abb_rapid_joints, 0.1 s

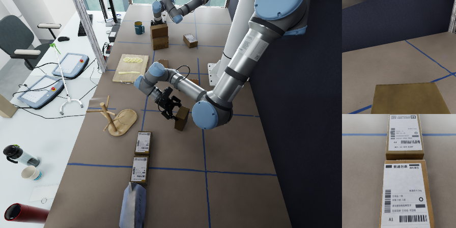R joints 52 -68 90 -104 101 129, 567 -534 80, 0 -49 -87, -100 1 0, 88. L joints -51 -120 -86 -22 -126 -158, 359 515 141, -79 36 -50, 42 91 0, 85. Camera 408 1111 1003, 1 -57 -82, -100 -3 1
T_ROB_R: MoveAbsJ [51.9,-68.4,90.4,-104.1,101.2,129.5], vmax, fine, tool0;
T_ROB_R: g_MoveTo 87.8;
T_ROB_L: MoveAbsJ [-50.7,-119.9,-86.2,-22.3,-126.2,-157.8], vmax, fine, tool0;
T_ROB_L: g_MoveTo 85.1;

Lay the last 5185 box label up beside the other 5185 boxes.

T_ROB_L: MoveAbsJ [-51.0,-119.9,-86.6,-22.1,-126.0,-157.8], vmax, fine, tool0;
T_ROB_L: g_MoveTo 45.6;
